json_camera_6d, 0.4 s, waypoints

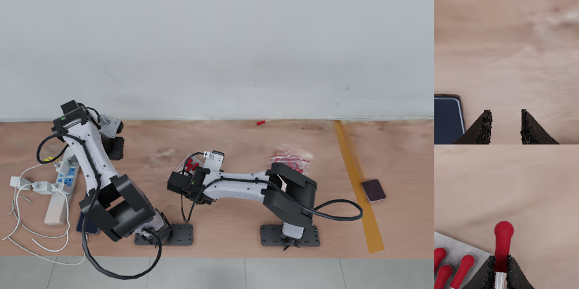R -10 87 832, 22 -32 92, 95 27 -13, 11. L -335 36 758, 1 33 94, 100 0 -1, 25. Camera 859, -1 -48 -88
{"right": {"position": [-0.010, 0.087, 0.832], "rotation": [0.205, -0.908, -0.365, 0.955, 0.268, -0.130], "gripper": 0.011}, "left": {"position": [-0.335, 0.036, 0.758], "rotation": [0.006, -0.944, 0.329, 1.000, 0.003, -0.012], "gripper": 0.025}}

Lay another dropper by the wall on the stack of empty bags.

{"right": {"position": [-0.034, 0.107, 0.837], "rotation": [0.162, -0.903, -0.398, 0.955, 0.246, -0.168], "gripper": 0.000}, "left": {"position": [-0.335, 0.036, 0.758], "rotation": [0.006, -0.944, 0.329, 1.000, 0.002, -0.011], "gripper": 0.024}}
